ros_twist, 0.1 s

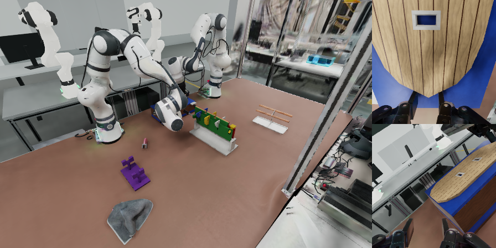R 149 -211 149, -91 23 -34, 38 77 -51, 44. L 19 126 120, -1 35 -94, -100 -3 0, 31. Camera 1050 -716 775, -63 52 -58, 64 77 0

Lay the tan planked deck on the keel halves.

right_twist: {linear: {x: 0.000, y: 0.000, z: 0.000}, angular: {x: 0.00, y: 0.00, z: 0.00}}
right_gripper: {position: 0.045}
left_twist: {linear: {x: 0.001, y: -0.044, z: -0.002}, angular: {x: -0.15, y: 0.00, z: -0.01}}
left_gripper: {position: 0.030}
